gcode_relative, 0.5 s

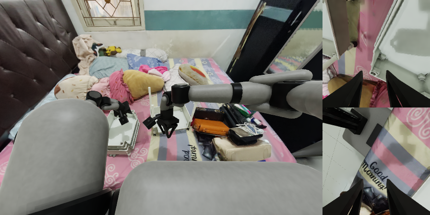R 333 36 298, -41 -2 -91, 76 55 -35, 35. L 538 283 202, 29 -27 -92, -31 88 -36, 36. Base. Camera 65 61 761, 69 0 -72, 1 -100 0

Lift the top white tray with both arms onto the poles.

T1 G91 G1 X0.0 Y0.0 Z0.0 A0.0 B0.0 C0.0 S35.6
T2 G91 G1 X0.0 Y0.0 Z0.0 A0.0 B0.0 C0.0 S36.1
M100 (base) -2.5 24.2 -0.4
